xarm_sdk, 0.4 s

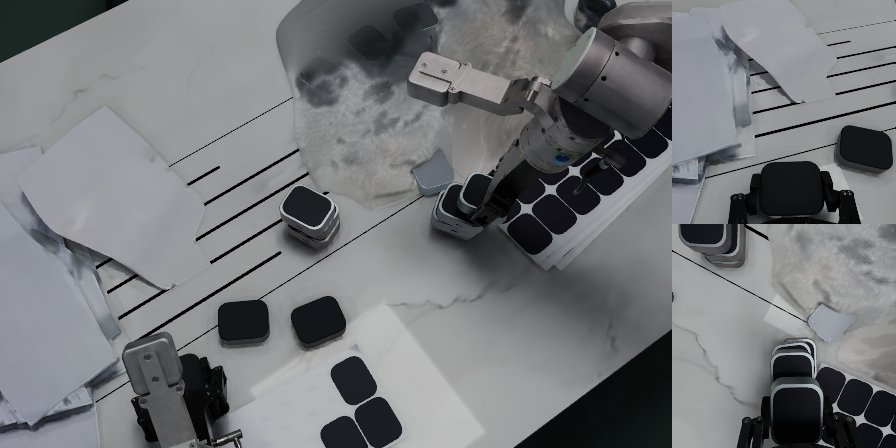R 428 -284 102, 21 14 -97, 56 -83 0, 47. L 425 109 38, 79 -11 -60, -14 -99 1, 58. Camera 155 65 864, 38 -21 -90, -49 -87 0
right.set_servo_cartesian([427.6, -283.6, 102.3, 179.8, -14.8, 33.8])
right.set_gripper_position(565)
left.set_servo_cartesian([424.7, 108.5, 37.9, 179.5, -53.4, -7.5])
left.set_gripper_position(699)

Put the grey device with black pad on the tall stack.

right.set_servo_cartesian([432.5, -280.1, 101.9, 179.6, -15.2, 34.0])
right.set_gripper_position(19)
left.set_servo_cartesian([424.7, 108.3, 37.8, 179.5, -53.4, -7.5])
left.set_gripper_position(199)
